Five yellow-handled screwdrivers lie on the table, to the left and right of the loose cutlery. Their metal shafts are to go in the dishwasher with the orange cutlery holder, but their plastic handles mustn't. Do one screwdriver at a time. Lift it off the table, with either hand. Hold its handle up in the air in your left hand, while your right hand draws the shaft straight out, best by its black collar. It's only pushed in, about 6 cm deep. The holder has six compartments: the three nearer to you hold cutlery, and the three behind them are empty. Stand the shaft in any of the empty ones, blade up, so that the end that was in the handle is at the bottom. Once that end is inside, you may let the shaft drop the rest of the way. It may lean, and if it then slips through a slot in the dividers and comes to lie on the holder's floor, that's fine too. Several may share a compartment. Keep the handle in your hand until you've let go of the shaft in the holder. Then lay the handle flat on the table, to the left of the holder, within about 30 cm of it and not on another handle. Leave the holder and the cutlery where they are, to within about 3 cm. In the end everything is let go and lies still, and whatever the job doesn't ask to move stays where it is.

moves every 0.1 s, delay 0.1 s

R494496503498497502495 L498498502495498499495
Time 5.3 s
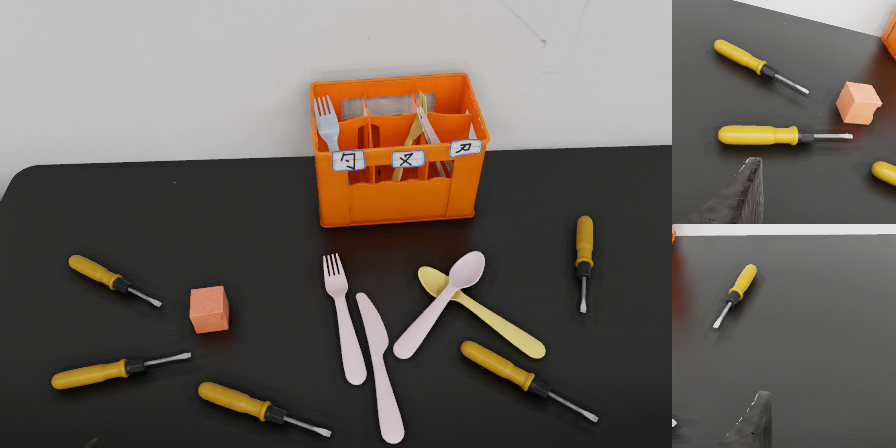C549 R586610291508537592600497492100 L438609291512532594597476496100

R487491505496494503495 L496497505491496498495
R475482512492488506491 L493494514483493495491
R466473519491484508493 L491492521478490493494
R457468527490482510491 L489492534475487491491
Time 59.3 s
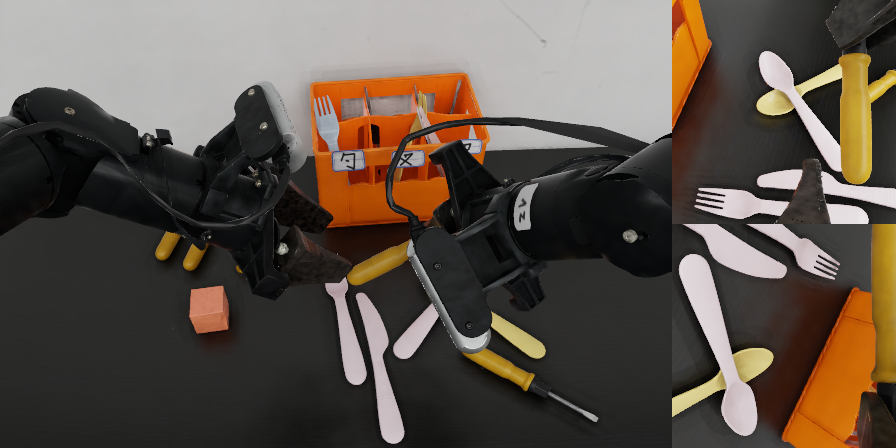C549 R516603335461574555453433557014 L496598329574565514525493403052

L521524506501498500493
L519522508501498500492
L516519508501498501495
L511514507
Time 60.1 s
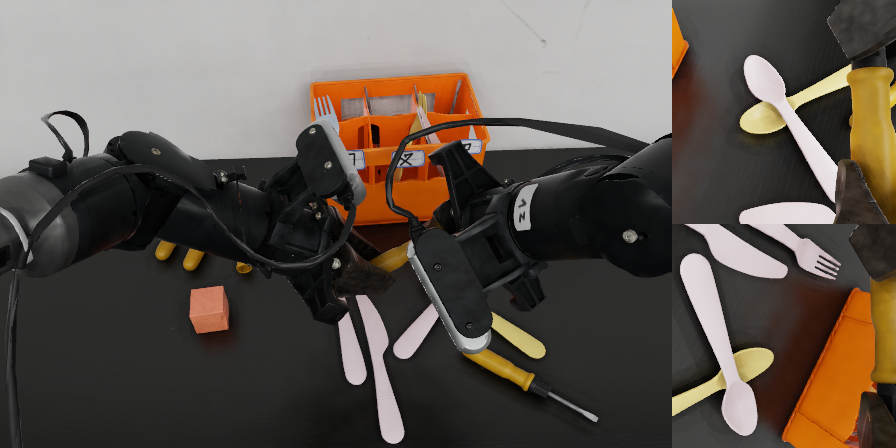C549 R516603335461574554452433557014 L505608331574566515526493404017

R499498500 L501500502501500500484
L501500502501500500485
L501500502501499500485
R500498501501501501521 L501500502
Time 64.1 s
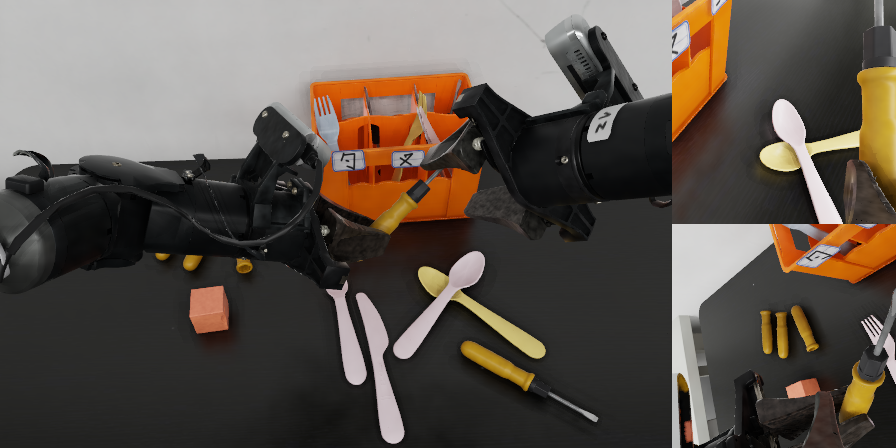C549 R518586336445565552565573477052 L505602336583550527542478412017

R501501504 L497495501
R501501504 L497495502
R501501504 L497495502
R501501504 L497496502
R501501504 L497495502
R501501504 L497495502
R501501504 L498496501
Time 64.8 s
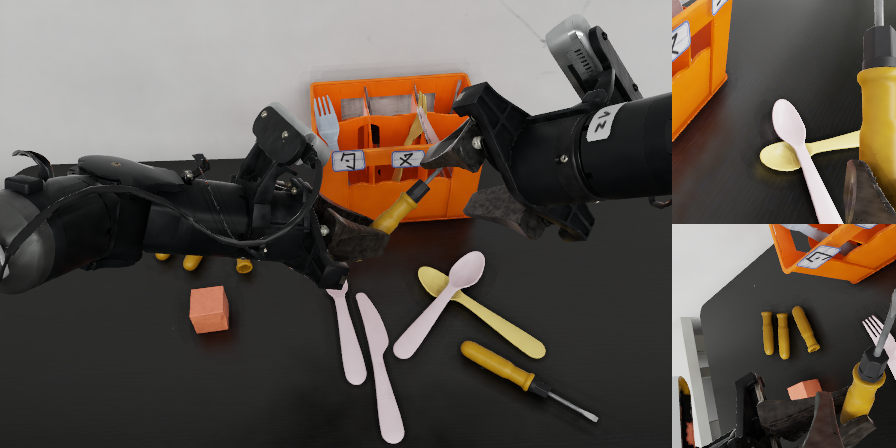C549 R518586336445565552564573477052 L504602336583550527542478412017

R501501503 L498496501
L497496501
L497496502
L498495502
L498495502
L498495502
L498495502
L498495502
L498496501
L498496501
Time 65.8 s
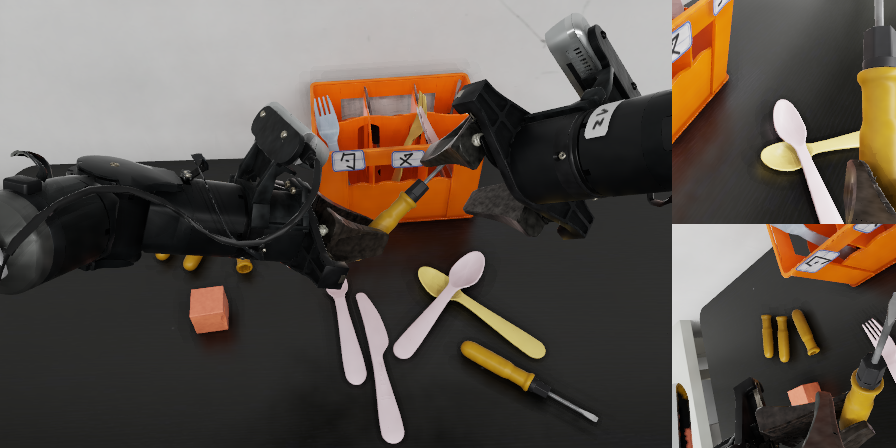C549 R518586337445565552564573476052 L504602336583549527542478412017

L499497501
hold
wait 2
R495507506501499499493 L500499500
R489513512501499499493 L501500499
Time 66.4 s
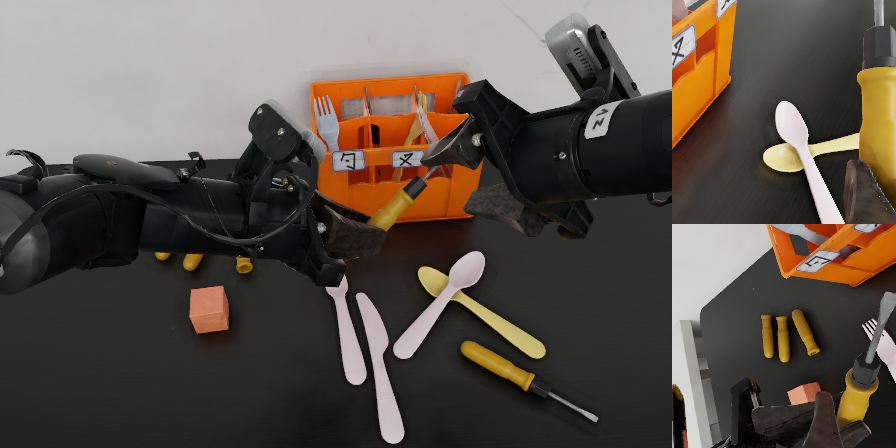C549 R518586338445565552564573476049 L504601336583549528542478412017

R485518516501499499485
R483519515501498499488
R484514511501498499495
R486510507
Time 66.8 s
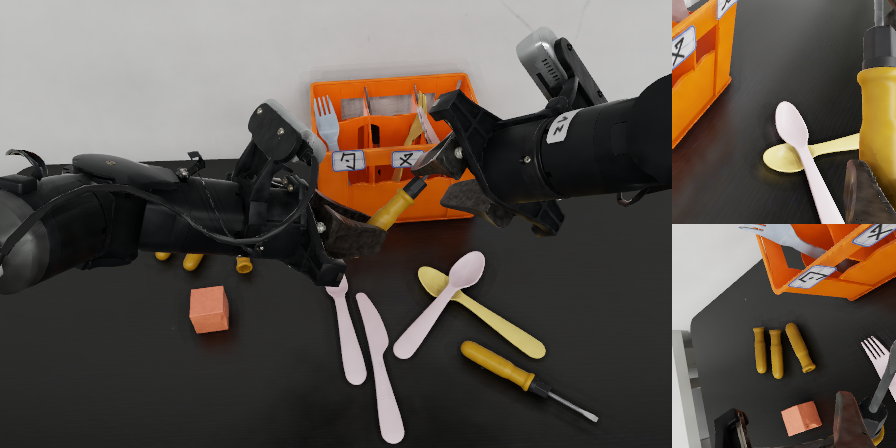C549 R515592343446566553565572476035 L504601336583549528542478412017

R490504503
R493501500
R495499498501498500466
R496499497501498500466
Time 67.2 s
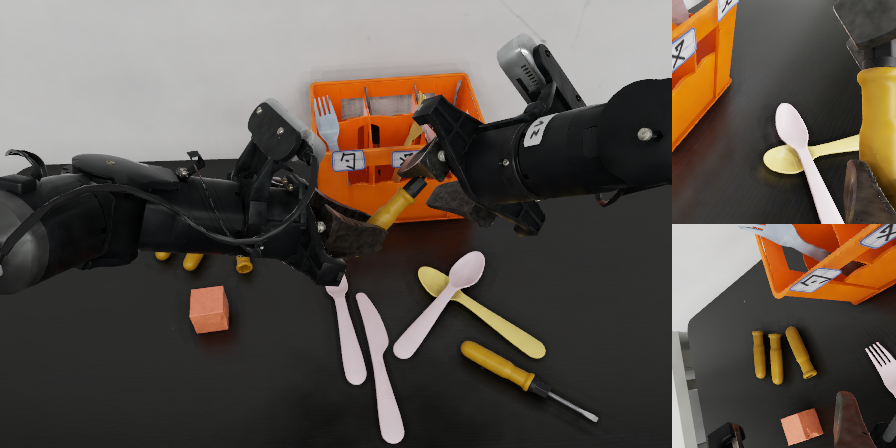C549 R513594345446566553565572476027 L504601336583549528542479412017

R496499497501498500481
R497501496500499500490
R497501496500499500490
R497501497500499500490
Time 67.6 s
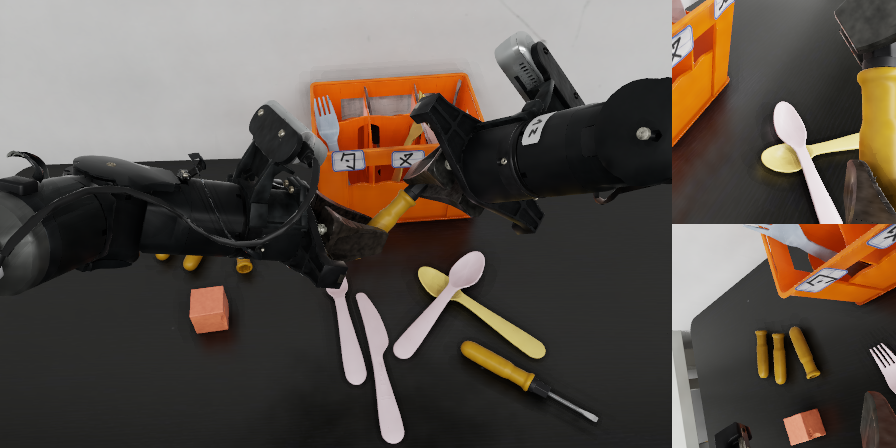C549 R513594345446565553565572477011 L504601336583549528542478412017

R505496501
R512491506
R520485512
R529479517
R532477519
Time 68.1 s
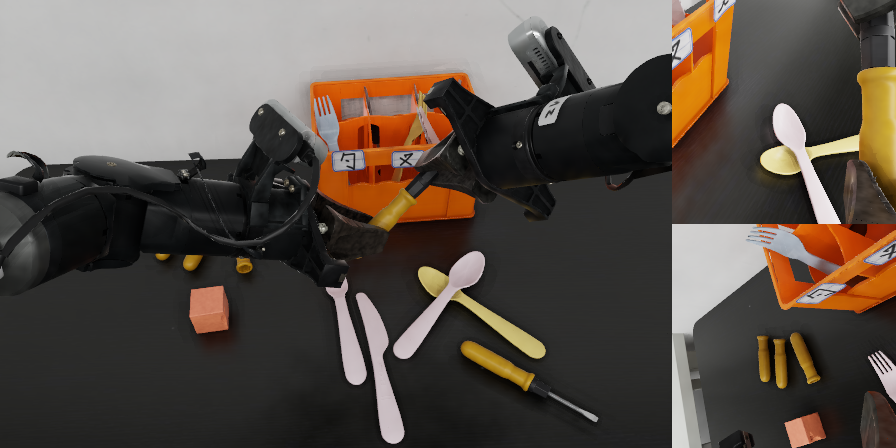C549 R519590349446565554565573477011 L504601336583549528542479412017

R529479516
R521482521507494492490
R514486526515490485490
R509487536523487477490 L494503507498498502490
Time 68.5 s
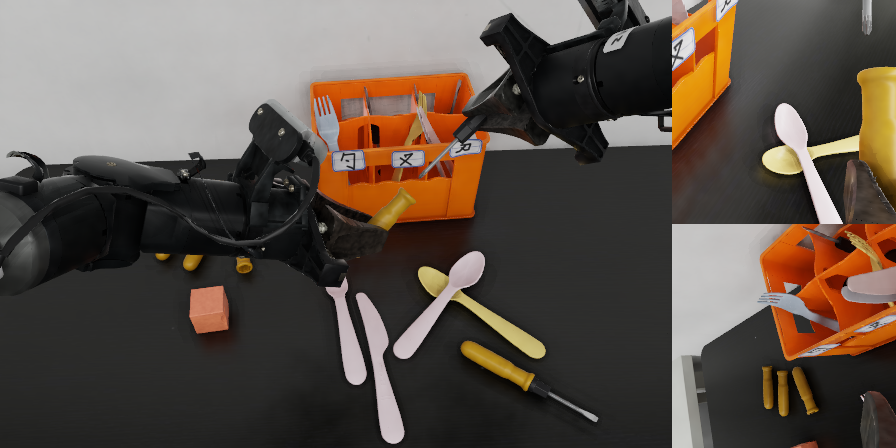C549 R527582358447563557569571484011 L504601336583549528543479412017

R509487543527487472490 L489505515496495504490
R510485551530488469490 L479509526494491507490
R510484555530488468490 L472513535491487510490
R503488559530490471490 L464517536490484512490
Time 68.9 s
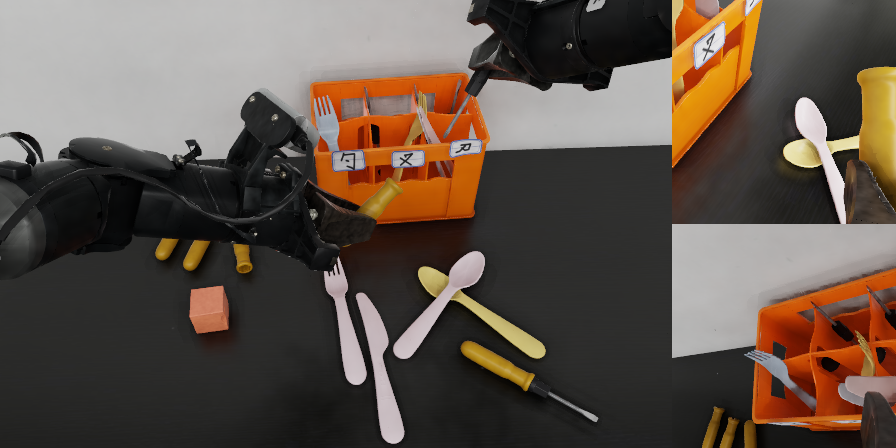C549 R530579375458559569588546514011 L499602342577555531550478416017

R497492561529492474490 L459518534489483512490
R491505554525493478490 L456519528490483512490
R487515544520494480490 L454520525490483512490
R487524528512494483490 L456520527491483512490
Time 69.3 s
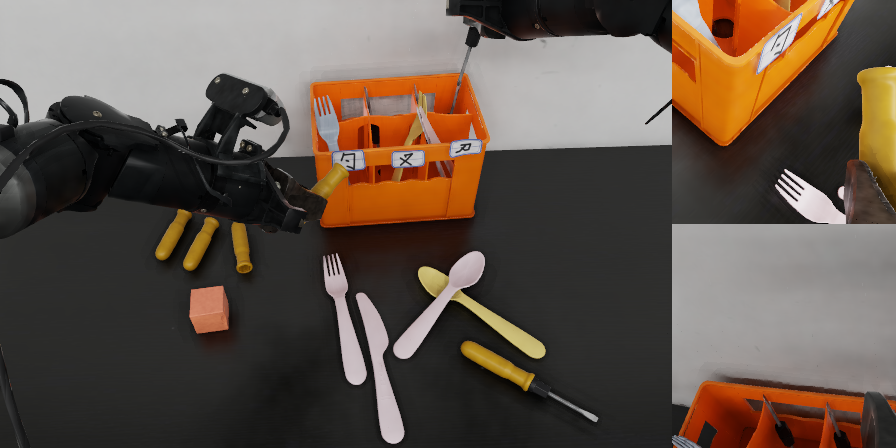C549 R530581394467549581594516529011 L486607352563568536566477428017

R488528517506495487490 L459520532492483512490
R492529509501496490490 L472518540495484510490
R494528506499497492490 L484517547498484509490
R495521503498498494490 L487518548499484508490
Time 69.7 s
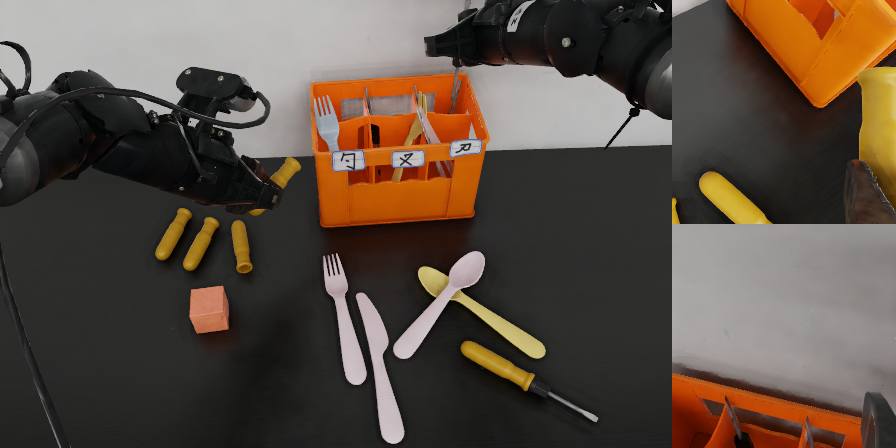C549 R529593399470552580594504533011 L475613363547578541580482442017

R495514502499498495490 L485520547499484508490
R495505499500498497490 L478524540498484509490
R495501498 L471526535498484510490
R495498497500499499518 L474531531497484511490
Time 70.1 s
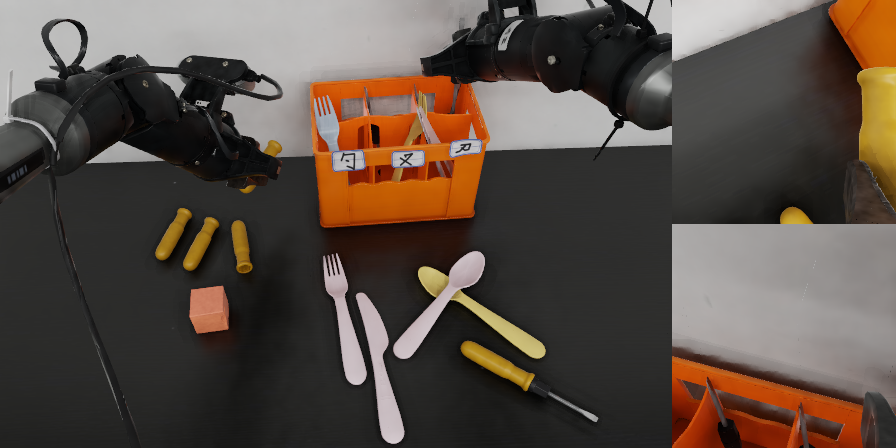C549 R529597400471553579594502533011 L469621376532583545590489457017

R495498497500499499518 L480535530497483511490
R499494493497501502512 L489535522498487509490
R503490488495504506500 L497534513498491506490
R507487476488509512500 L502527507500495503490
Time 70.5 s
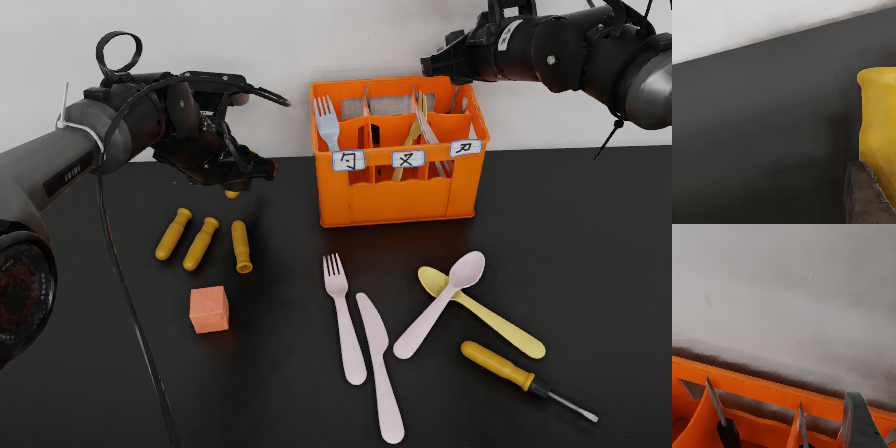C549 R529597400471554579594502533028 L463631383516588545596498471017

R509483465484513518500 L503520506502498501490
R510488453478517522500 L503515506
R509494446474519524500 L502515504
R510500442471521525500 L502511502
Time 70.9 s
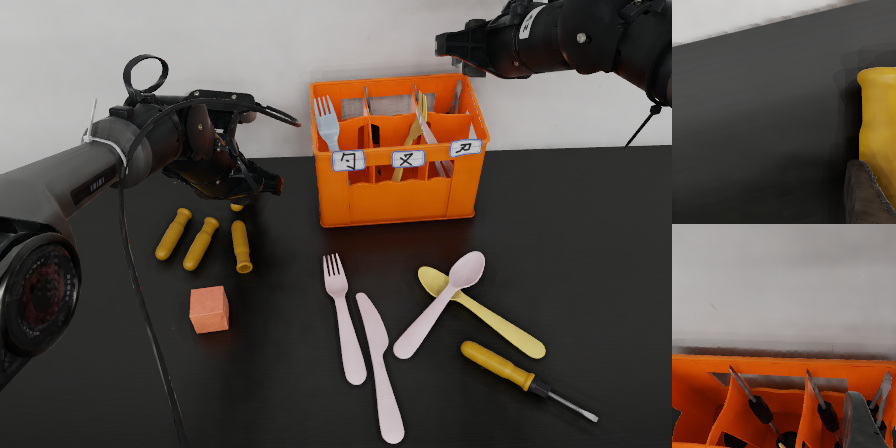C549 R533592388472563573595528512028 L463638384513588546596499473017

R510503440471522525500 L502508501
R511506440471524524500 L502506501500500500517
R513507441471526523500 L502505500500500500517
R514510442471527522506 L502505500500500500512
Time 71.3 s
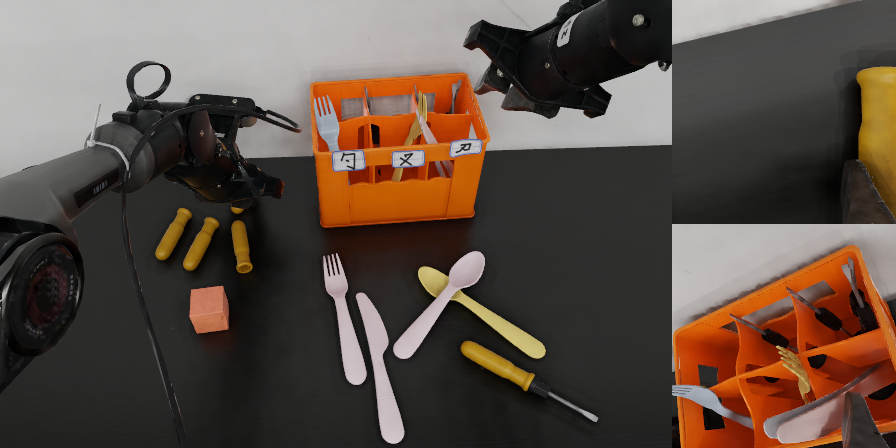C549 R536592370472575560582551474028 L463639385513588546596500473031

R515511442471527521506 L502504501
R514513443472528520507 L501496498502502501500
R513515443471528520500 L501487495503503501500
R513517444471529519505 L501472485505508503500
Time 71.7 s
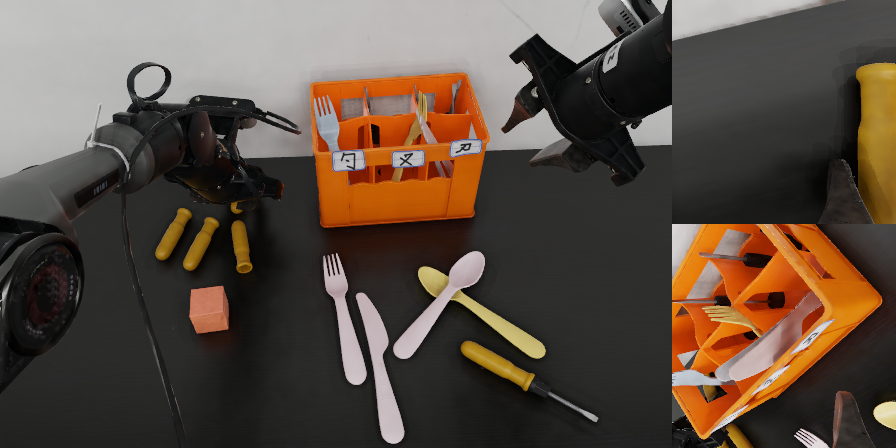C549 R541595353471584546554554436037 L463639383513588546596500472032

R512518444471529518500 L502458478507511503500
R511520445470530516506 L516450469508516504500
R511522446470530515500 L530449463509518503500
R510526449470530514505 L540456455508522505506
